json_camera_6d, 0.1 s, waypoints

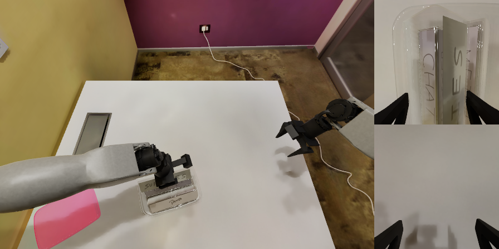R 368 79 696, -47 58 67, -28 -82 51, 79. L -65 199 719, 24 48 85, 26 81 -53, 63. Base. Head 0 58. Camera 838, -1 -53 -85
{"right": {"position": [0.368, 0.079, 0.696], "rotation": [-0.837, -0.050, -0.545, -0.281, -0.816, 0.505], "gripper": 0.079}, "left": {"position": [-0.065, 0.199, 0.719], "rotation": [0.935, -0.348, -0.065, 0.264, 0.806, -0.530], "gripper": 0.063}, "base": [0.000, 0.000, 0.000], "head": [0.000, 1.016]}

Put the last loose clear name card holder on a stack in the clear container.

{"right": {"position": [0.368, 0.080, 0.696], "rotation": [-0.840, -0.047, -0.541, -0.281, -0.815, 0.507], "gripper": 0.080}, "left": {"position": [-0.056, 0.215, 0.706], "rotation": [0.935, -0.347, -0.076, 0.260, 0.815, -0.518], "gripper": 0.057}, "base": [0.000, 0.000, 0.000], "head": [0.000, 1.016]}
